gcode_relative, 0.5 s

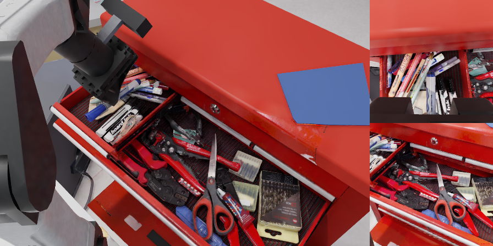R 235 193 100, 45 -3 -89, -8 -100 0, 13. Camera 9 -192 605, 44 39 -81, 66 -75 0

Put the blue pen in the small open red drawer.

G91 G1 X-3.6 Y0.2 Z-10.4 A0.0 B-0.2 C-0.2 S0.0
